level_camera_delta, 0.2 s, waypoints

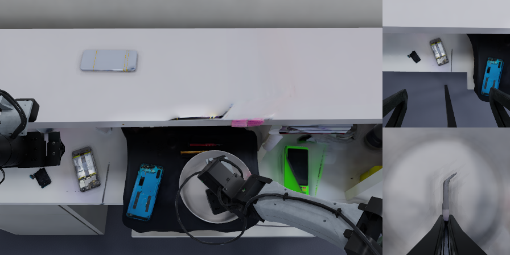R 103 820 248, -11 93 35, 94 -2 35, 8. L -315 598 274, 1 90 43, 100 -4 4, 98. Camera 856, 2 87 49, 100 -3 0

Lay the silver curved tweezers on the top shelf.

R508406527509500508495 L494570496498491501500
